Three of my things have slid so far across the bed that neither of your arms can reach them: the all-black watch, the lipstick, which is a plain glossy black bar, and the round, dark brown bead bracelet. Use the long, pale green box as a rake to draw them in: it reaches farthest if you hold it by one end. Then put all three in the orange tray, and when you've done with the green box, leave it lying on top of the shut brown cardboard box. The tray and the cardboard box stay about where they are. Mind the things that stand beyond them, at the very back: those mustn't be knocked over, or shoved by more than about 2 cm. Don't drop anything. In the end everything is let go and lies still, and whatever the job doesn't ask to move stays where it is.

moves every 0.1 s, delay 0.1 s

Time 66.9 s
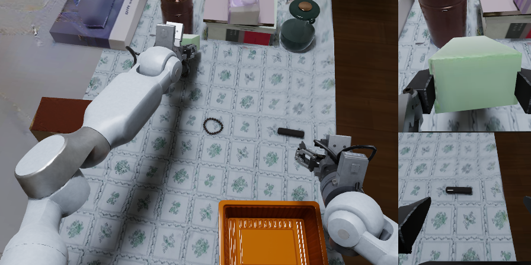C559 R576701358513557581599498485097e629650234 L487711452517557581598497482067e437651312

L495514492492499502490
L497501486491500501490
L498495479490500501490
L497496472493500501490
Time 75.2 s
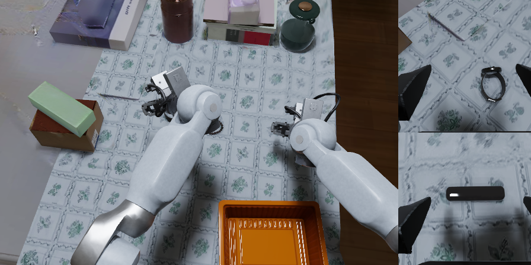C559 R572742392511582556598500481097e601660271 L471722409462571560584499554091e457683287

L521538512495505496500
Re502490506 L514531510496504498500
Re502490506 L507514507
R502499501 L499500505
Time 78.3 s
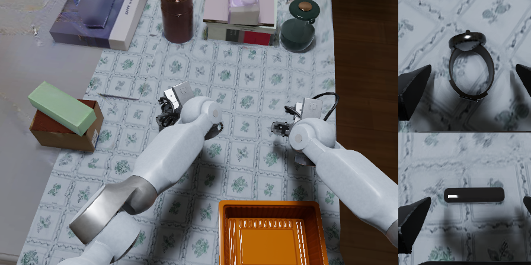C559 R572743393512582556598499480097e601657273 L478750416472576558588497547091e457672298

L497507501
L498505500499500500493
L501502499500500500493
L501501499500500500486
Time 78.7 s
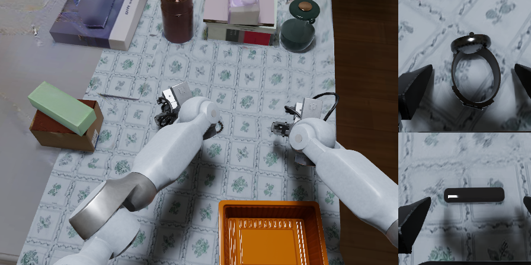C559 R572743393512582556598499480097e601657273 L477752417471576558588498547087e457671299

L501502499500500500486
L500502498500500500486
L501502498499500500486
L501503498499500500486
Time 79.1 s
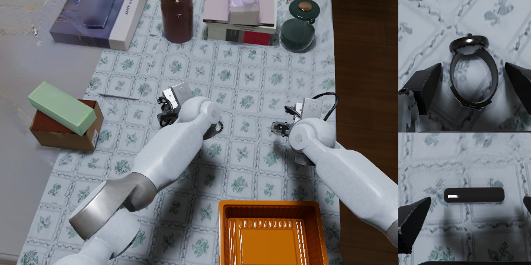C559 R572743393512582556598499480097e601657273 L477751417471576558588497547069e457671299

L500503498499500500486
L500501499500500500486
L500501499500500500486
L500501499500500500486
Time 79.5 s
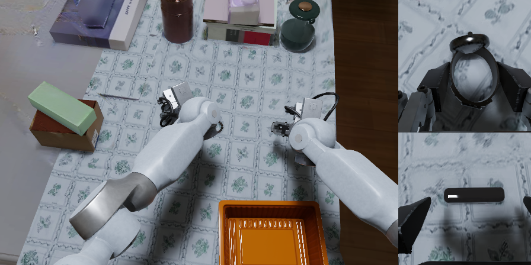C559 R572743393512582556598499480097e601657273 L477751417471576558588498547050e457671299

L500502498499500500486
L500502498499500500493
L500502498500500500493
L500502499500500500493
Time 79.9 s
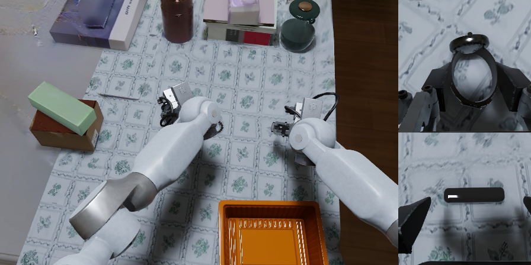C559 R572743393512582556598499480097e601657273 L477751417471576558588498547047e457671299

L500503498
L499503498
L500502498
L500502498
L500503498
L500503498
L500503498
L500503498
L500503498
L500502498
L500502499
L500502499
L500502499
L500502499
L500502499
L500502499
L500502499
L500502498
L501492496
L503483493499501500490
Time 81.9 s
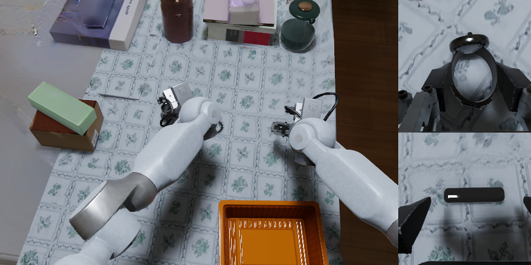C559 R572743393512582556598499480097e601657273 L477751417471576558588498547047e456672299

L512472486500506499490
L520466478500510499490
L529467465500516499490e458518481
L536466458500520499490e455513481
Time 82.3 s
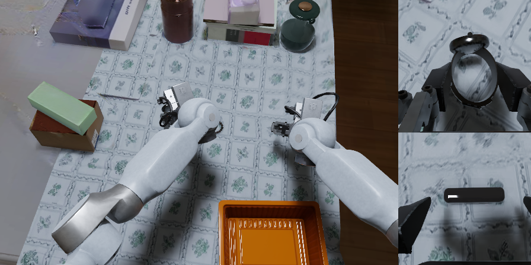C559 R572743393512582556598499480097e601657273 L480742408476578558592500538047e446678294

L537472452500522500490
L541478449500522499490
L539484446499523499490
L537487446499523499490e462494492
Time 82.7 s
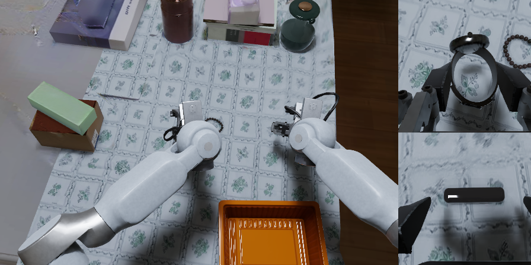C559 R572743393512582556598499480097e601657273 L493734388494579561600501509047e430682286

L537488445499523499490e463488498
L536487447500523500490
L538487446499523499490
L536490443498523500490e479487502
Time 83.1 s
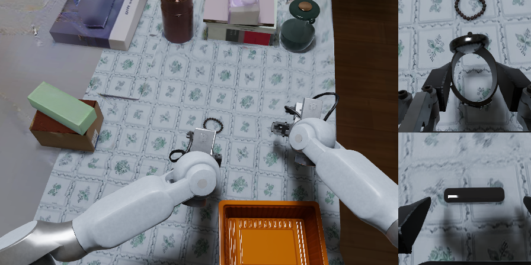C559 R572743393512582556598499480097e601657273 L506730365514581558597501476047e418680284

L535490444498523500490e481483508
L535487447499523500490
L535489445499523499490
L534492444499523499490e492475521
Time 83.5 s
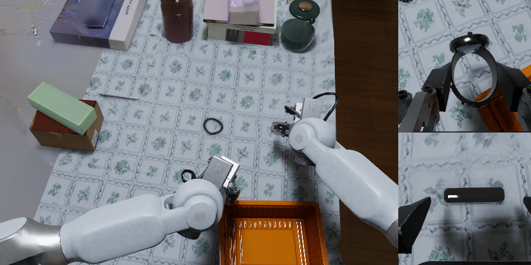C559 R572743393512582556598499480097e601657273 L520728342531583547584499446047e412675286

L532495447499522500490e498474525
L531496450499520501490
L527506455499515500490
L524513461500511500490e513495512
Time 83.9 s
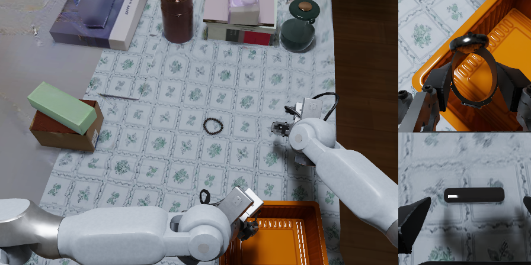C559 R572743393512582556598499480097e601657273 L532728320543584534565498424047e412668293

L514524472500505500490e512495511
L510528484
L502531494
L501530496e507497506
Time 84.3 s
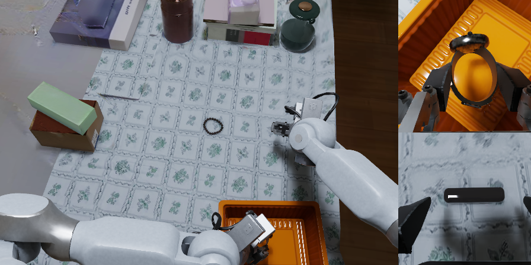C559 R572743393512582556598499480097e601657273 L539739309546583531559498419047e417667296

L499526499e506491511
L499520503
L499514503
L499510501
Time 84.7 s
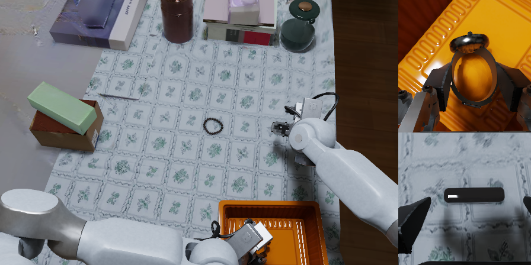C559 R572743393512582556598499480097e601657273 L538748309545583531559498419047e419666298

L500505499e504492508
Le504491509
L501497503
L501498502
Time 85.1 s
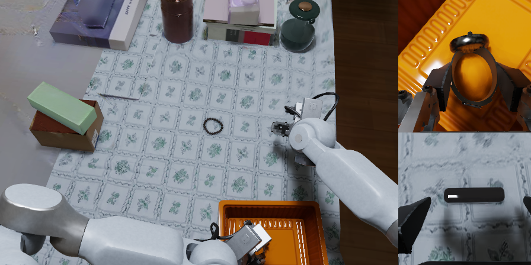C559 R572743393512582556598499480097e601657273 L538749309545584531559498419047e420665299

hold
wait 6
L500499500500500500520
L500500500500500500520
L500500499500500500515
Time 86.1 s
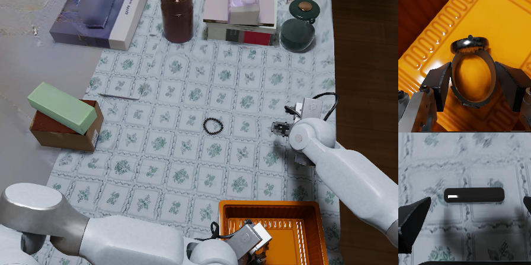C559 R572743393512582556598499480097e601657273 L538749309545583531559498419056e420665300

hold
hold
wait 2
R500505502 L500489499
R501510504 L500478500
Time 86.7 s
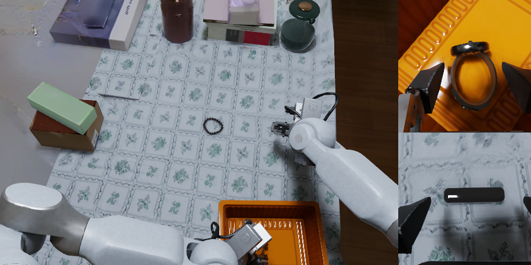C559 R572743393512582556598499480097e601657273 L538749309545584531559498419065e420664300

R501516506 L500464502
R502519507 L497459503e495475514
R502519505 L488459506501499499500e486469513
R503518504e490498509 L478462510502497498500
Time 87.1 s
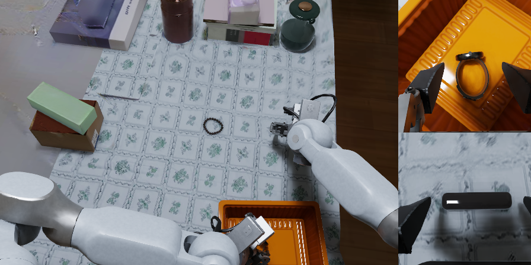C559 R573750396512582556598500480097e597658275 L536733310545583532560498420065e415657302

R502514504e492496508 L463472513503495498534
R503508504 L455476516503494497534
R501503502 L447482518503493496523e447472476
L446484519504493496506e447472469
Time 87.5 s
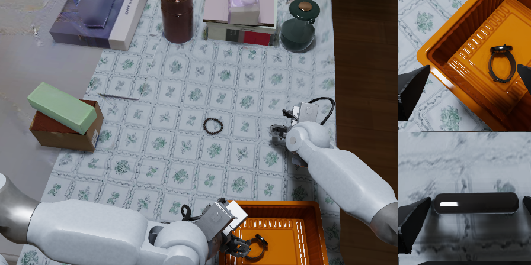C559 R573754397512582556598499480097e595658277 L520724317545581538566499425095e401648298

R499500500500499500493 L443487518504493497500
R499500500500499500493 L444486518503493497500
R499500500500500499486 L443486519503492497500
R500500500500500499486 L443486521504492497500
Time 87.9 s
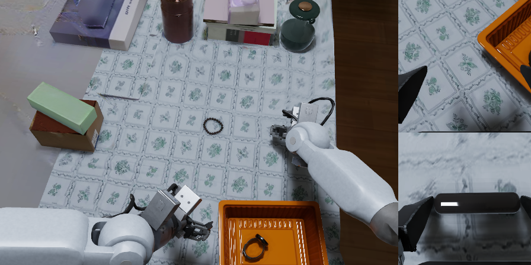C559 R573754397512582556598499481090e595658277 L496719326544576547574499433098e379636283

R499500501500500500486e500494504 L445488519503492497500
R499500501500500500486e501493505 L448488519503492497500e475480451
R501500500500499499486 L457489516503494498500e482485459
R500500500500499500493 L463493512502495498500
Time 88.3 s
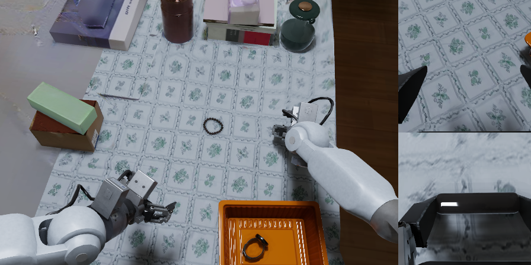C559 R573754397512582556598499480080e595656278 L475713335542572555581498441098e367627265

R499500500500500500493 L480497507501497499500
R500500499500500500493 L492501503
hold
hold
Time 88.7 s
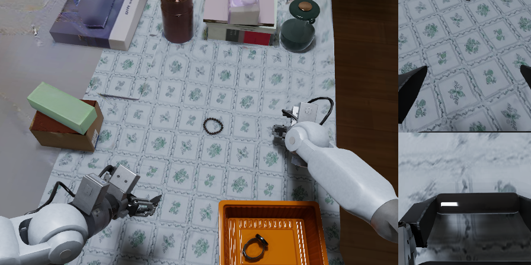C559 R573754397512582556598499481080e596656278 L468712337541571558583498444098e364624258

hold
R499492497
R498483495
R492474484500499500490
R485469475500498500490
R477471461500495501490
